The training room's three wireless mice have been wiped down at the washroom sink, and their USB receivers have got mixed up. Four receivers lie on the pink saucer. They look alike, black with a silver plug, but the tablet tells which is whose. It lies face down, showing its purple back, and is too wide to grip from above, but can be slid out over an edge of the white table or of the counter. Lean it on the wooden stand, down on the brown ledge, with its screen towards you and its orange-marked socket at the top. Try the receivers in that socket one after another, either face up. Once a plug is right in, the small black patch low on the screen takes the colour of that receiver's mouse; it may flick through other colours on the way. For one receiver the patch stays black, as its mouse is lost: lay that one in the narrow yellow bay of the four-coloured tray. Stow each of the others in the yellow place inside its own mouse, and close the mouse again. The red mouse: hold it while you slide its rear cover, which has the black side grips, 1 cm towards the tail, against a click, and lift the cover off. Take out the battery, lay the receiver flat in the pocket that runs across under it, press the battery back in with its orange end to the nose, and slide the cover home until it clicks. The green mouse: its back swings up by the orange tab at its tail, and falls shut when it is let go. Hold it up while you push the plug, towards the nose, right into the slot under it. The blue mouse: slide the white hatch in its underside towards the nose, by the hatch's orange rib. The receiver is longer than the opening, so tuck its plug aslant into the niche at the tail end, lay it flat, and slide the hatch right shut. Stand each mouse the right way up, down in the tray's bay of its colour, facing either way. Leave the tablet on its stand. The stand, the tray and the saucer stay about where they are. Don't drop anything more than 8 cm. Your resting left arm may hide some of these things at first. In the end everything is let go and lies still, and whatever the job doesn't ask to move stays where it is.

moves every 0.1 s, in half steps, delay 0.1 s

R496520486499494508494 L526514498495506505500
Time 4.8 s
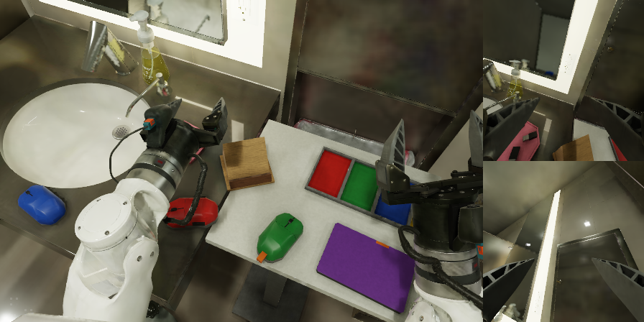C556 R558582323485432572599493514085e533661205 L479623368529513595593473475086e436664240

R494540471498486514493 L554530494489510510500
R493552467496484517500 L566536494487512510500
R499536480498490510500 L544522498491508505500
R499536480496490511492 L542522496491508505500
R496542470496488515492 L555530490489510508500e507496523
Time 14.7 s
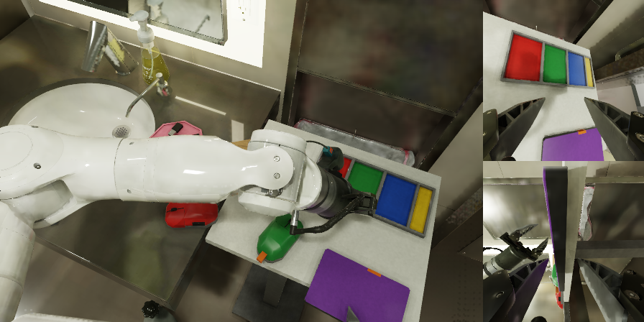C556 R547676287498500600500600500042e515625162 L552658331562575523576450459067e427598308

R499498510 L463484524497494464492e407554475
R501496504 L459484520497494464494
R502498502500500500460 L452480515497494466492
R502498502500500500460 L445478512499494466494
R500498502500500500474 L439480501499494468491
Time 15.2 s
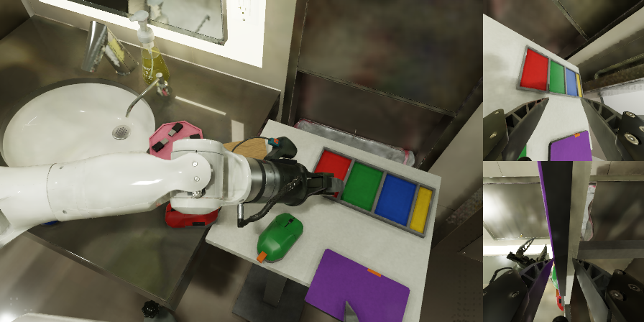C556 R546676289498500600499600500019e515627163 L541652338582552525557426464055e403609301

R500500500500500498491 L434486492500492472493
R500500500500500498491 L452488489501496478500
R502500500500500500490 L451488483499496480494e446518447
L439484483501494480494e440514438
L435486481501492478500
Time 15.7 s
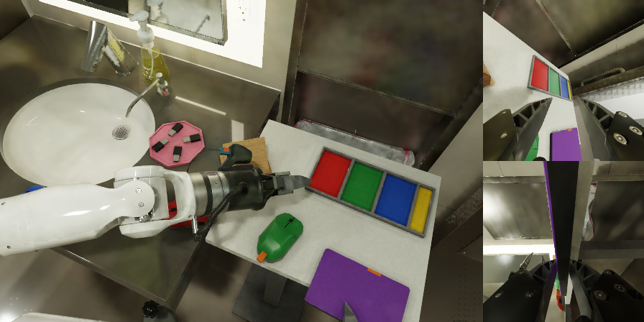C556 R546675289498500600500600500011e515627163 L526648337590531530541415467044e384613287

L438484479501492478500
L436486475501492482500
L436486475501494482500
L463494483501498490500
L461496485501496492500
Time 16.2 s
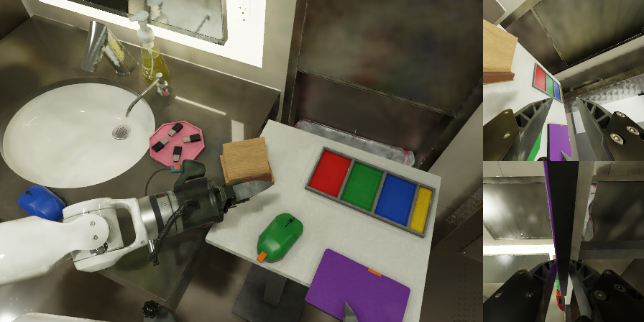C556 R547675289498500600500600500011e515627163 L510643332592514537527409468042e371610272

L446482478502492486500
L434486475502490484500
L465492481501496490500
L465494481501496492500
L448482475502494486500
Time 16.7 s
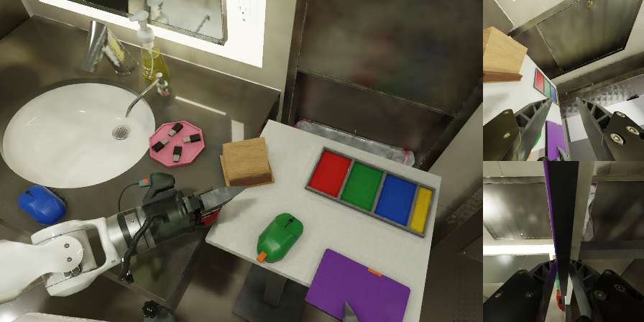C556 R547675289498500600500600500011e515627163 L498640328591503542519407467042e365605262

L440488477500492488500
L463494483499496492500
L472494486501496494500
L470492486501496494500
L472494486499496494500
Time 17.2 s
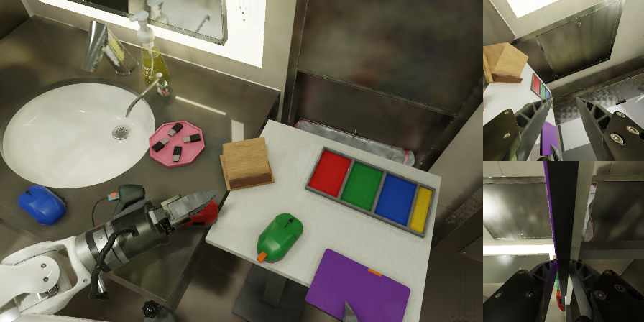C556 R547675289498500600500600500011e515627163 L486636324588494547512406466042e362599254

L478494489499496494500
L480496491
L485498492500498498500
L489498492501498496500
L489498494
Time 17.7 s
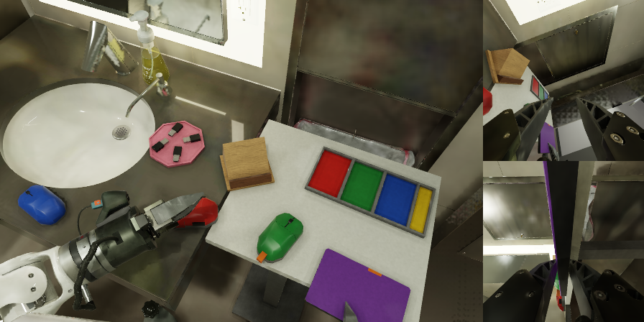C556 R547675289498500600500600500011e515627163 L481634322586490549509406466042e361595250

L487500496
L487500496500498498500
L489500496
L495502497
hold
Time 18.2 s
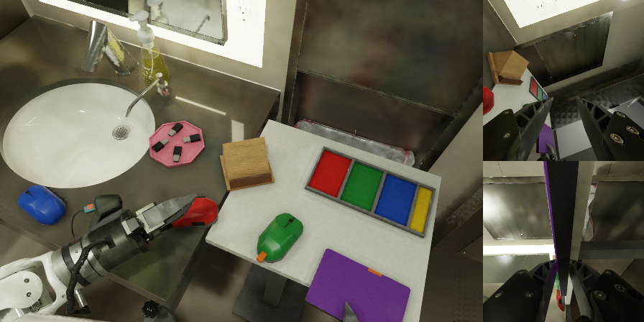C556 R547675289498500600500600500011e515627163 L479633321586488550507406466042e361594249

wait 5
R499478506501500494491
R498458512504500489491
R498436527511502478491
R497432535515502467491
R498452525511502480491
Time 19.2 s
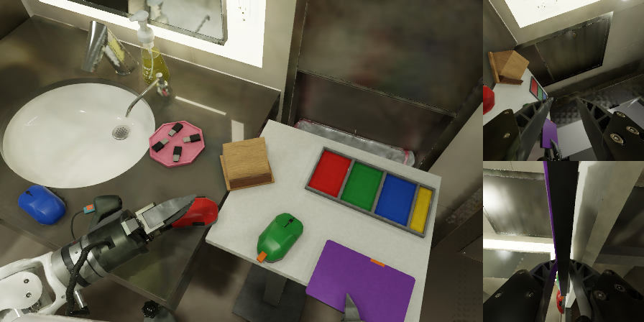C556 R546668292498497600512599503011e514626163 L479634321586488550507406466042e361594249

R496456527511502480491
R495448535513502468491
R496436539515502463491
R495440535513504464491
R495446533513506464491
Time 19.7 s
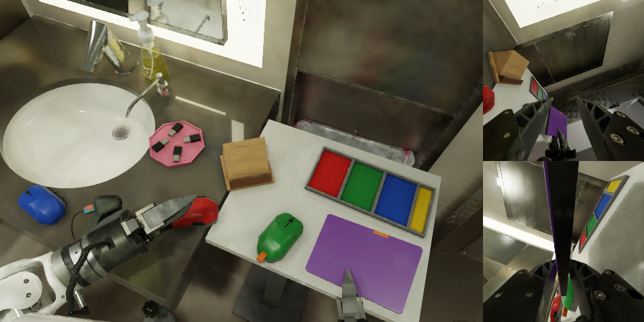C556 R545657300498488599538592512011e514630165 L479634321586488550507406466042e361594249

R495450533511506464491e510518511
R495454533511506464491e514518510
R493454531511504462491
R492458529509506462491
R492458529509506462491
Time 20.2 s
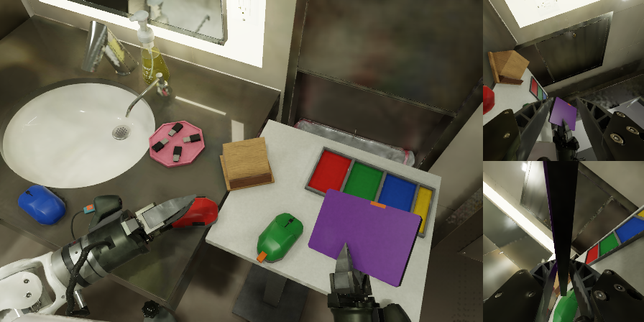C556 R544647308497482598567573515011e515634168 L479634321586488550507406466042e361594249

R492458529509506464491
R492460529509508464491
R490462528509508462491
R492464527509508464491
R492464527509508464491
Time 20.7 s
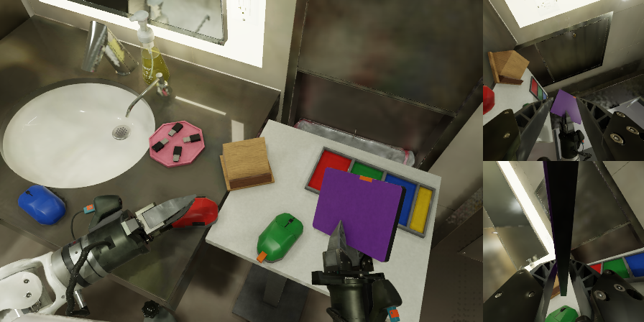C556 R542640315497479598588545513011e516639172 L479634321586488550507406466042e361594249

R490466526509508462491
R489466524509508462491
R489468524507508465491
R489470524507508465491
R487470524509510464491
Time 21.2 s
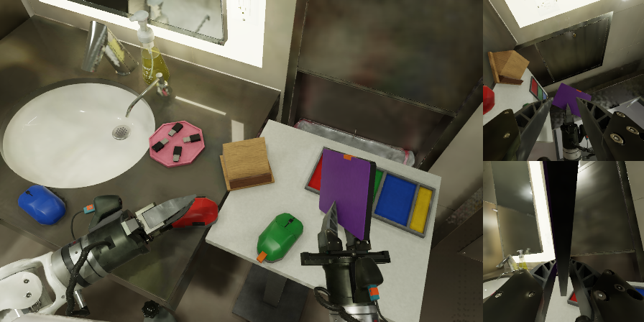C556 R539635322496476597599512507011e516644177 L479634321586488550507406466042e361594249

R487474522507510465491
R487478522507508465491
R487476520507508465491
R485478520507510465491
R485480518507510465491
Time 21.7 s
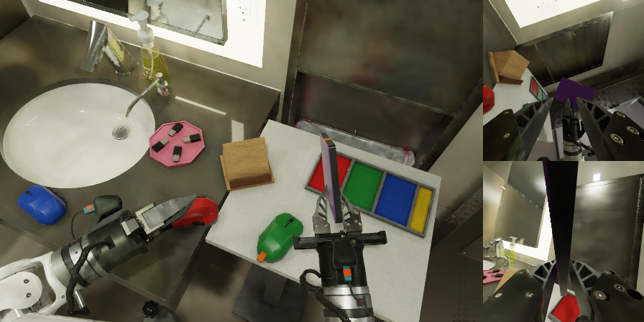C556 R536632328495474597597477499011e516648182 L479634321586488550507406466042e361594249

R485482518505510465491e508512515
R485484518505510465491e510512513
R481484519505508465491
R480486517505508465491
R480486517505508465491
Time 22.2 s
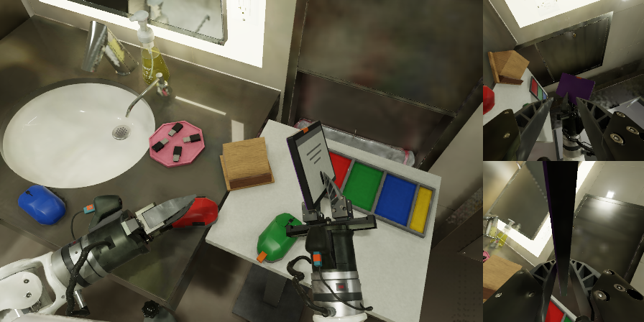C556 R532630333495474596584446490011e516651185 L479634321586488550507406466042e361594249

R480488517505508465491
R482488517505510465491
R482490515505510465491
R480492515505508465491e512510512
R480494515503508465491 L497496519498504500500
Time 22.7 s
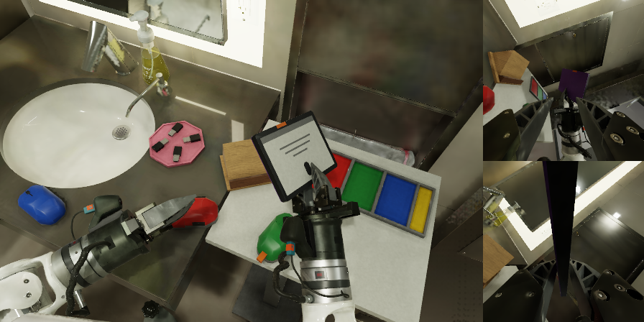C556 R527630337494473596560422482011e516653189 L479634321586488550507406466042e361594249

R478494515503510465491 L496492539496508501500
R478492515505510465491 L492488556496506501500
R478494515505508463491 L492490556496506501500
R480496513503506467491 L491490550498506500500
R483494511502506473491 L492490544498506500500
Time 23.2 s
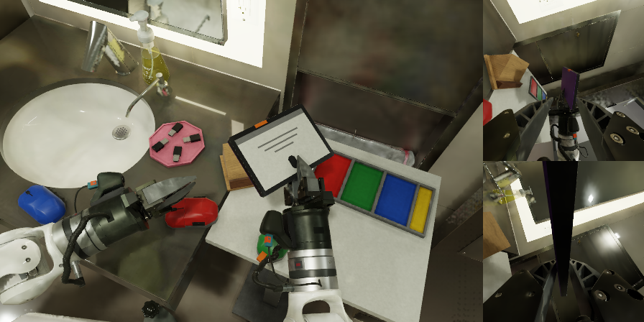C556 R523630341494474596529407477011e519655192 L478632330589490544504405470042e361596251

R485494508503506479491 L493494537
R490492503504502489491 L496496525
R492494503502502490491 L497496519498502500500
R492494503502502488491 L497496519
R492494503502502490491 L495494521500502502500
